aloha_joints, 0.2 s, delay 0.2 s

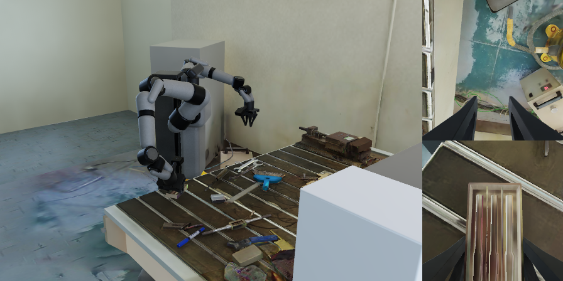R joints -52 126 -101 -94 5 -62 -38, 53 -400 62, 8 57 -82, 99 -15 0, 51. L joints -118 100 -114 -122 -4 -14 -74, 268 306 141, 0 -1 -100, -89 45 -1, 31. Torso joints 493. Base. Camera 493 -1821 822, -19 92 -34, 98 20 0
[-2.051, 1.746, -1.989, -2.131, -0.077, -0.239, -1.298, 0.34, -0.905, 2.202, -1.757, -1.648, 0.084, -1.087, -0.656, 0.56, 0.493, 0.000, 0.000, 0.000]

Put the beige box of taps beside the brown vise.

[-2.051, 1.746, -1.989, -2.131, -0.077, -0.239, -1.298, 0.36, -0.892, 2.245, -1.732, -1.655, 0.105, -1.104, -0.686, 0.11, 0.493, 0.000, 0.000, 0.000]
